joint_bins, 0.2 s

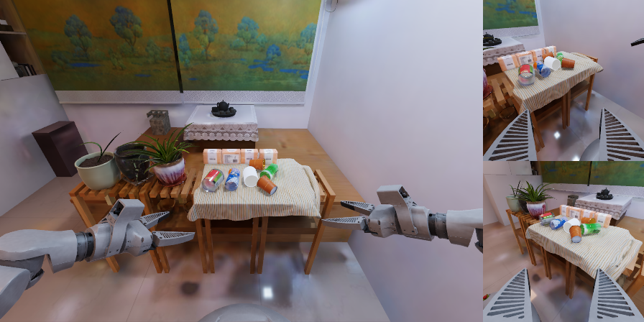R joints -94 -35 31 -120 17 -37 57, 348 -300 165, 66 56 -51, 65 -76 0, 119. L joints 103 30 -26 -136 -17 42 -47, 309 216 155, 66 -55 -51, -65 -76 0, 118. Base. Camera -120 30 646, 86 -2 -51, -2 -100 1

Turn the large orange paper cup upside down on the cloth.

128 128 128 128 128 128 128 252 128 128 128 128 128 128 128 252 136 128 128
